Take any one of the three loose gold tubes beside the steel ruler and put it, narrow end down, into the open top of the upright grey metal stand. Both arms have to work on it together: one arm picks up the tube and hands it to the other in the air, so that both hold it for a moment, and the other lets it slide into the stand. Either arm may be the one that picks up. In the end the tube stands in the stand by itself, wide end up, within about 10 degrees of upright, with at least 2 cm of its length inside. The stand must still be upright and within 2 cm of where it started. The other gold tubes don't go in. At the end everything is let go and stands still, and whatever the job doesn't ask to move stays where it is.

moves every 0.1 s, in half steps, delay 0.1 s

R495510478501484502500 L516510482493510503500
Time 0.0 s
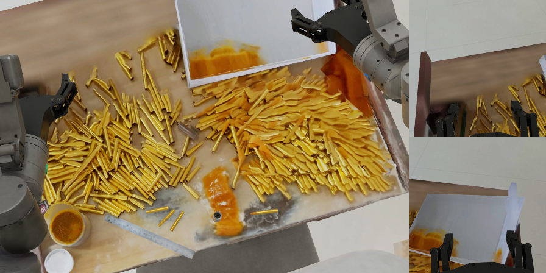C577 R545695345465557575590498544072e609686232 L441697314491556582599498513072e447689187

R490520454501468502500 L532518464486520504500
R498530442499462498500 L538524454483524506500
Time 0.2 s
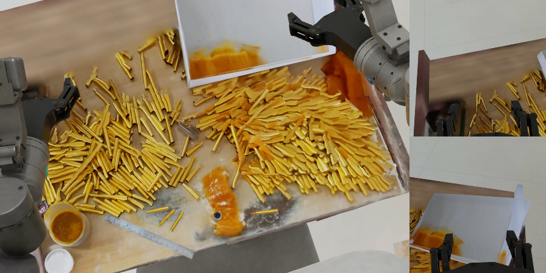C577 R543696341456555571584499554072e615683231 L444699310495560580600499506072e445688185

R498530442499462498500 L538524452484524507500e440464470
R496530443500462500500 L538524454484524507500e433456473
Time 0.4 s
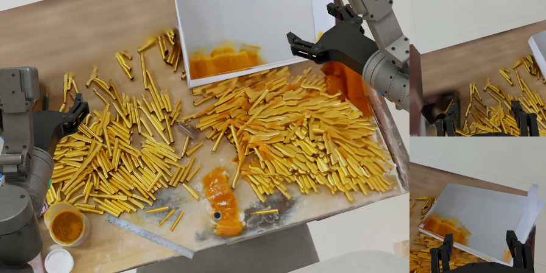C577 R541698335446555564576499565072e624677229 L449701306501565576600501498072e439685183

R496532443498462501500 L534524454484524507500
R498534442497462499500e561438503 L534524454484526507500
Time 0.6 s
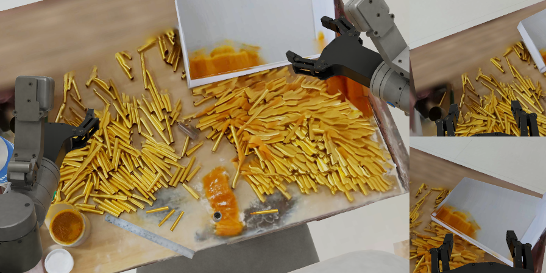C577 R540701329437554555566500575072e631671229 L452704301505569572599504489072e434681181

R498532444499462498500e551442510 L535524451484526507500
R496532443500462500500 L532526450484524507500
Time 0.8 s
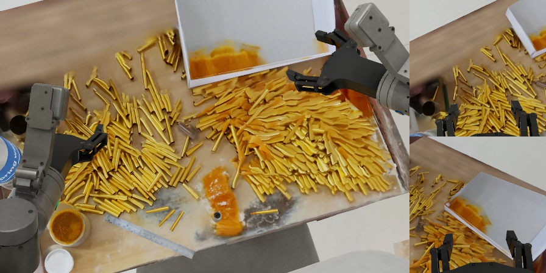C577 R539703323429554546555500584072e636665230 L455706296510573567598505480072e429677179

R496532443498462501500 L531528448483524506500e436438494
R496532443498462501500 L527528448483524506500e429426499
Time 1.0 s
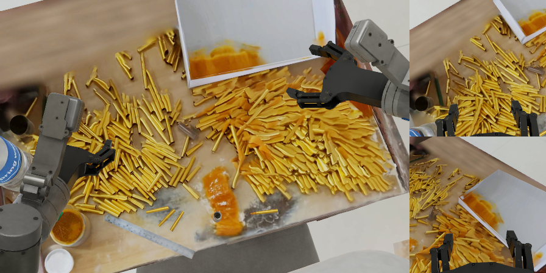C577 R538706317423553535542501591072e639661231 L459709291515577562596504471072e423671179

R495530445500462500500 L517528451484524509500
R492530444500462500500 L521528449484526507500
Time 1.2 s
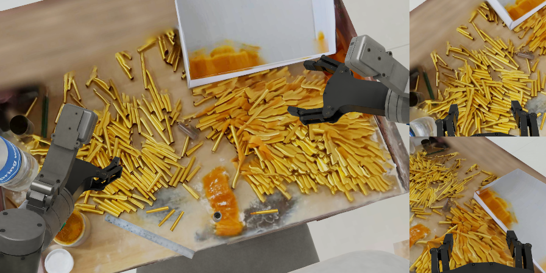C577 R537709311418553524529501596072e641659233 L461712286518581556593505463072e418665179

R493526446501462502500 L519528450484526507500
R493526446501462502500 L514528450484524507500e455432516
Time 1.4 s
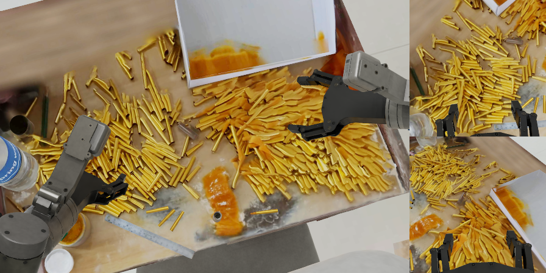C577 R536711305415552513515501599072e641658236 L463715281520585549589505454072e413660179

R494526448500462500500 L514530448485524507500e458432519
R492522453501466502500 L506528451486522508500
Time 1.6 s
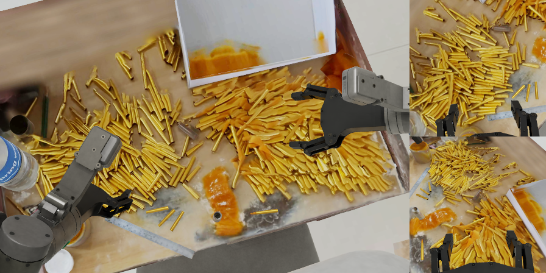C577 R536714299414552500501501600072e641658238 L464718276522588543585504447072e410654181

R492518464501472502500 L510524458487518506500
R495516469501478502500 L509518467488516503500
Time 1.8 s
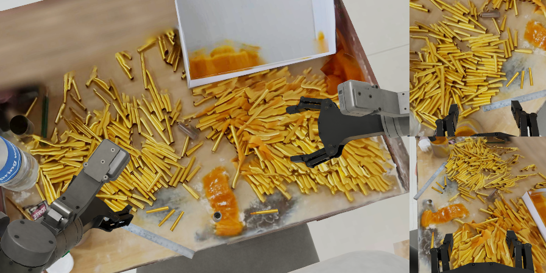C577 R535716294414551491491501600072e640659240 L465720271523590537581503441072e408651182

R495506485501488502500 L505510482494510501500e486476513
R496506486500490500500 L499508487496506502500e488476512
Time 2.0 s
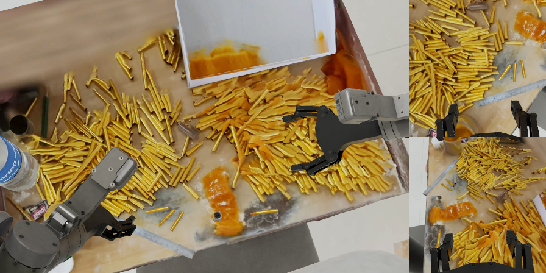C577 R535717292415551487485501599072e639660242 L467722268525591533578501437072e406648183

R497506484500488500500 L498510486495506504500
R495508485501488502500 L502510486495508502500
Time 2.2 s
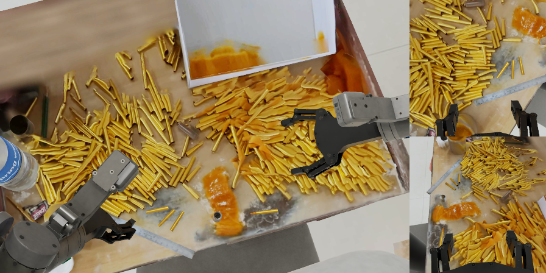C577 R535717291415551484481501598072e639660242 L466722267524592531577502436072e406647184

R496506486501488502500 L505508487496506502500
R496506486500490500500 L501508488496506502500
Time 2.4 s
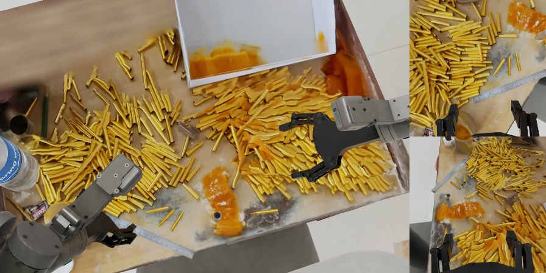C577 R534718289416550479476500597072e638661243 L467723266525592529575501434072e406647184

R497504488500490500500 L502508486496506502500e492486512
R496506486501490502500 L503508488496506502500e492484512
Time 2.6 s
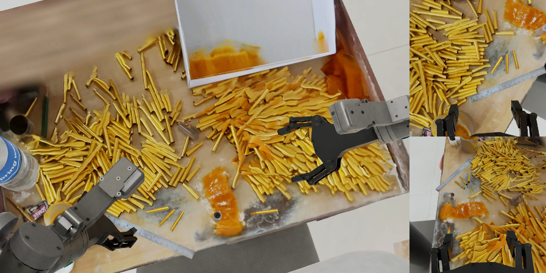C577 R534719288417550477474501597072e638661244 L467724264525593527574500432072e405646185

R497504493501494502500 L499506492
Re503490512
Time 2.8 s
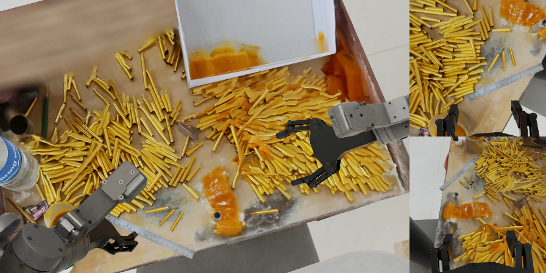C577 R534719287417550475472500596072e637662244 L468724263525593526573500431072e405645185

Re505490511
hold
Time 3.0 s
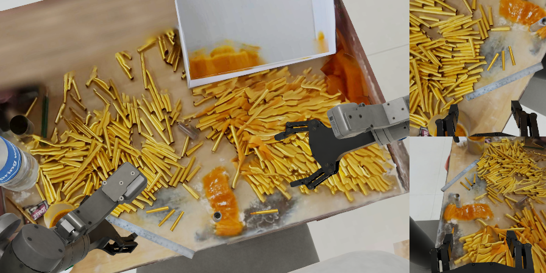C577 R534719287417550475471500596072e638661245 L467725263525593526573500431072e405645186

hold
hold
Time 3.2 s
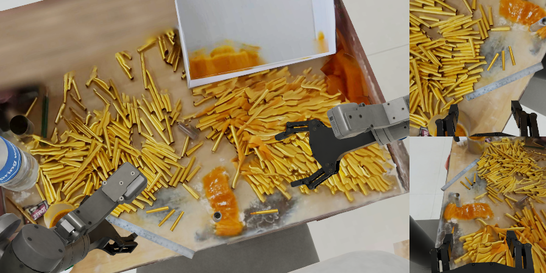C577 R534719287417550475471500596072e638661245 L467725263525593526573500431072e405645186

R511500504500500500460 L523516503490500511460
R519500507500500500460 L546532503479502521460
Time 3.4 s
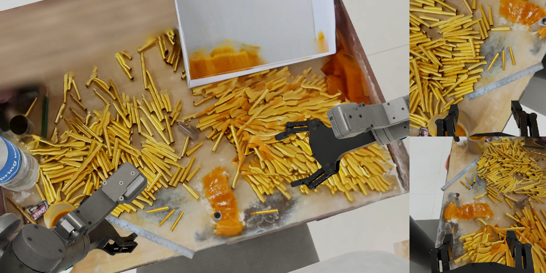C577 R534719287417549475471500596061e638660245 L467726263520595523574501432061e405648190

R523502507499500498460 L572534509476506520460
R522502505499500498477 L547538512475506531477e519476711
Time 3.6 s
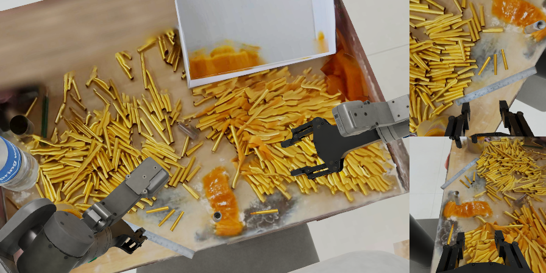C577 R537719288417550475471500596026e639659245 L477730263518597514573497432025e406651205

R514500502500500500488 L528528509482506528488e522472664
R514500502e510482508 L519530509481508531500e539482649
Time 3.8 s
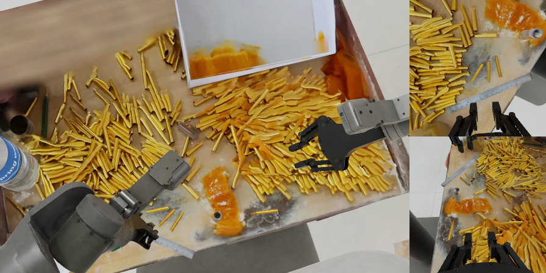C577 R538719288417550475471500596019e639658246 L480733263509599507573498431018e409649221

R514502502e511478510 L518528511483508525500
R515504504 L521522508489504514500
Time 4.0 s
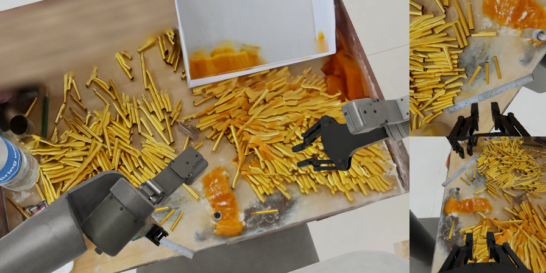C577 R539719288417550475471500596019e640657246 L481735263503600502572499430018e412649228

R511500504 L511522506496502506500
R508500503 L505524502e512482532
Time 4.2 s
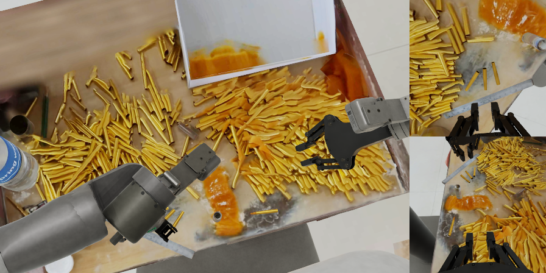C577 R540719289417550475471500596019e641656247 L483737265500600500571500430018e415649233

R507500501 L505524498e510476531
R507500501 L501516502
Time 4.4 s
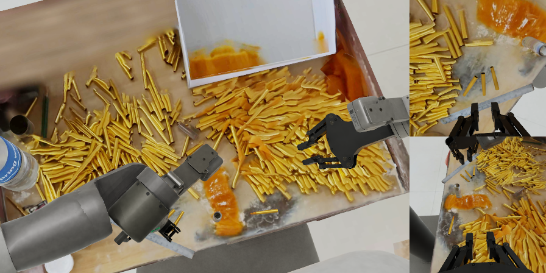C577 R541719289417550475471500596019e641656247 L483740264500600500571500430018e416648236

R507500501 L503514501
R504500500 L504514500e510484522
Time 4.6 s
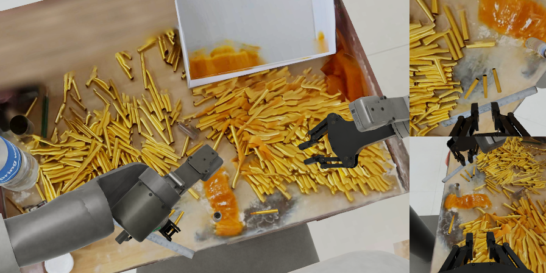C577 R541719289417550475471500596019e641655247 L483741265500600500571500430018e416647237

R504500500e506486508 L505516498e510478526
R504500500e506484508 L499514503
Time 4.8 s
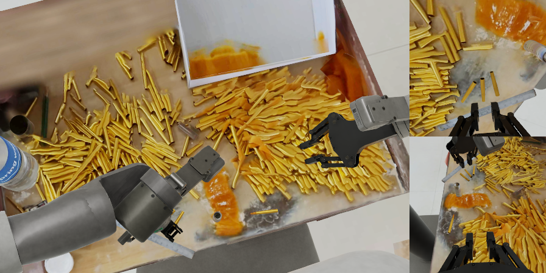C577 R541719289417549475471500596019e641654247 L484742264500600500571500430018e417645239

R505502502 L500510500
hold
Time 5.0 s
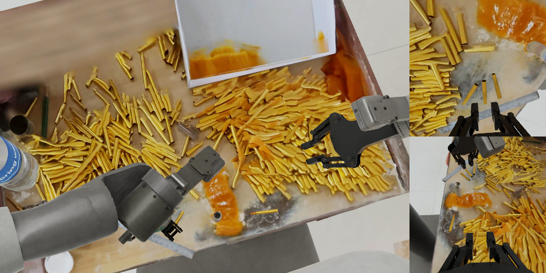C577 R542719289417550475471500596019e642654248 L484743264500600500571500430018e418645240

Le506488513
Le506488513
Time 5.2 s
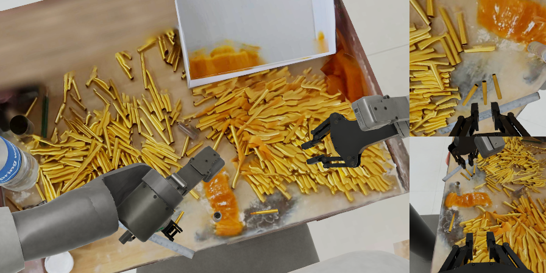C577 R542719289417550475471500596019e642653248 L484744264500600500571500430018e418644241

hold
hold
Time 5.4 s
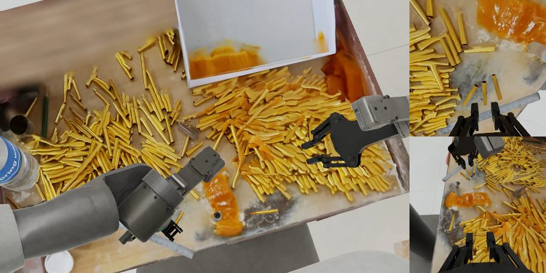C577 R542719289417550475471500596019e642653248 L484744264500600500571500430018e418643241

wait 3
L499512498500500500493
L500526496500498500493
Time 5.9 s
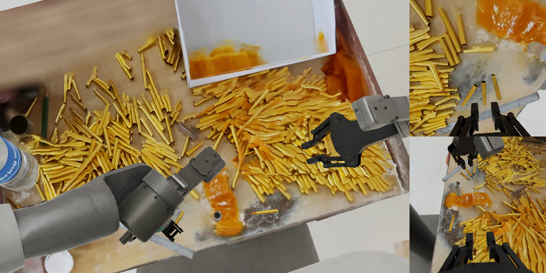C577 R542719289417550475471500596019e642653248 L484744264500600500571500429016e418644241

L499526494
L500520496e509492516
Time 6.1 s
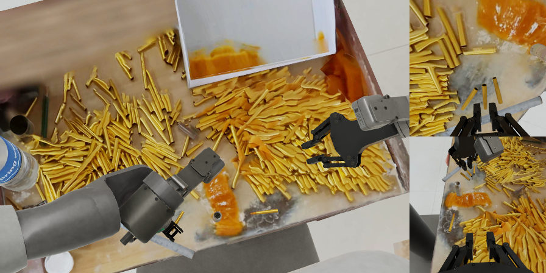C577 R542719289417550475471500596019e642653248 L484747264500600500572500430011e419644242

L500512500e509482520
L495506502
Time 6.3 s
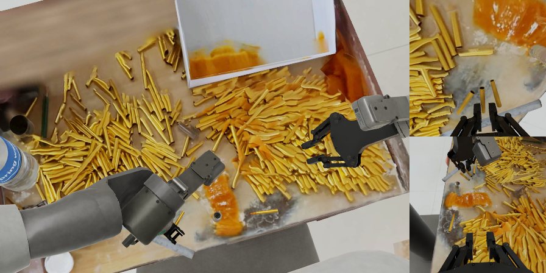C577 R542719289417550475471500596019e642653248 L485748263500600500572499430011e420643243

L496504502
L496504502
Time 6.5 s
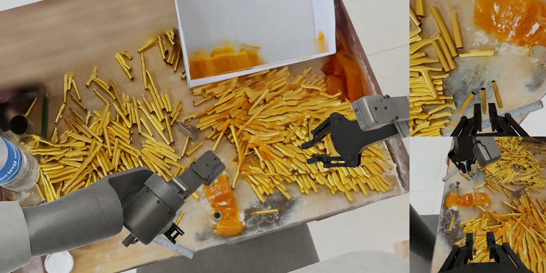C577 R542719289417550475471500596019e642653248 L485748263500600500572500430010e420643244

Re502492505 L496504502501500502490
Re502492505 L496504502500500500490e504490509
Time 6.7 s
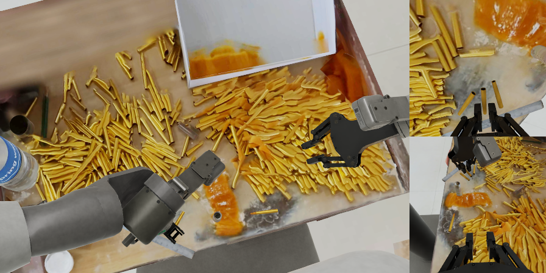C577 R542719289417550475471500596019e642653248 L484749264500600500572500430004e420642244

Le503490507
hold
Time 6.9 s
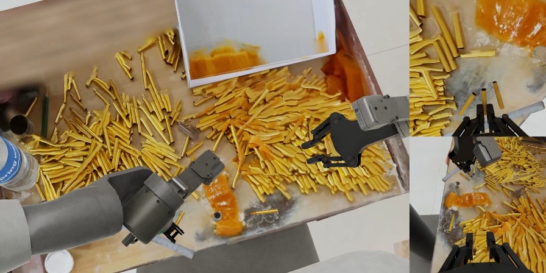C577 R542719289417550475471500596019e642652249 L484749264501600500572499430004e420642245

hold
L503474503
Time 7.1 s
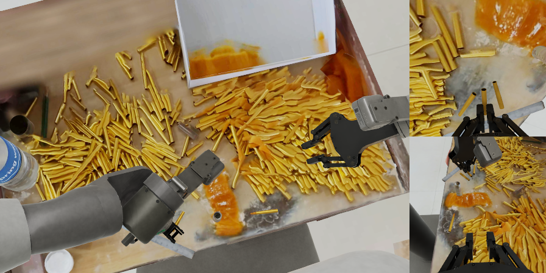C577 R542719289417550475471500596019e642652249 L484749264501600500572499430004e420641245

L509448505
R480500496497494503500 L520450515512504488497
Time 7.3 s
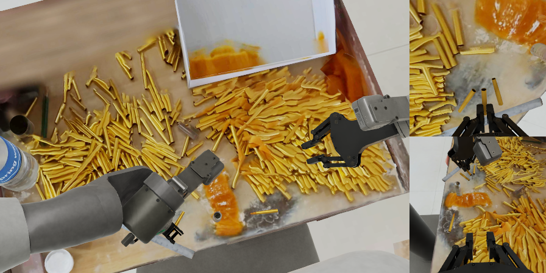C577 R542719289417549474470500596019e641653249 L486743264502600501571499430004e419639244

R463500491497488508500 L523466521522508477497
R449498490496484511500 L525474513523506472497
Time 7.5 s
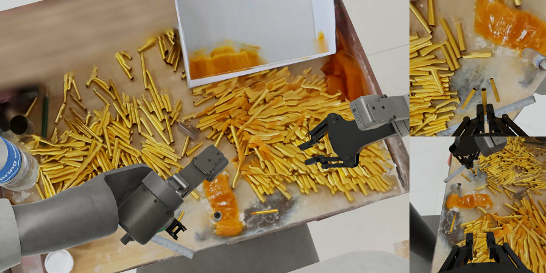C577 R539719288417548471467501594019e639656250 L487741266508599507569500428004e416638241

R450496492496484511500 L531474510521506473497
R451496494496484511500e462530537 L534474511521506473497
